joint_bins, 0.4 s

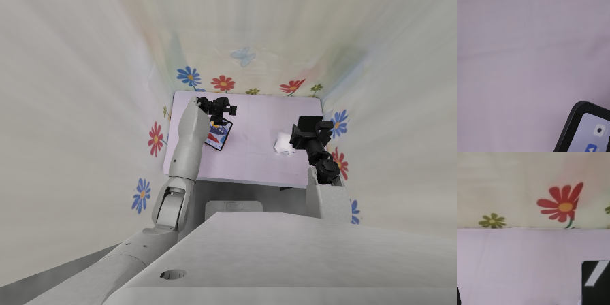R joints 30 -3 -4 126 -5 -27 0, 452 -252 390, 94 -1 -34, -2 -100 -2, 89. L joints 12 4 -9 -77 -55 -11 67, 613 61 220, 27 -56 -78, -92 9 -39, 89. Torso joints -41. Base. Head 0 72. Camera 159 59 970, 30 -1 -95, 1 -100 1

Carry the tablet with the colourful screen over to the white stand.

128 128 128 128 128 128 128 253 151 128 122 154 98 110 161 253 128 128 128 128 128 128
